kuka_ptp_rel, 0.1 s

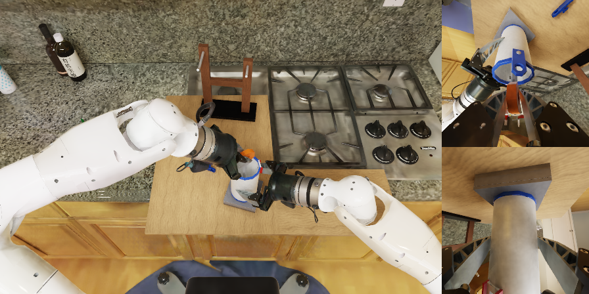R joints 118 16 -126 -123 -117 -23 -27, 414 -36 114, 39 82 -43, -90 43 0, 75. L joints -47 -46 31 -109 71 -41 17, 420 -38 217, 28 -61 -74, 92 40 2, 16. Camera -3 -2 877, 57 4 -82, 3 -100 -3

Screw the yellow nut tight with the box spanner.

R: GRIP(33.9)
L: PTP_REL {A1 1.02, A2 -0.72, A3 0.08, A4 2.53, A5 4.81, A6 1.74, A7 6.35}
L: GRIP(0.0)
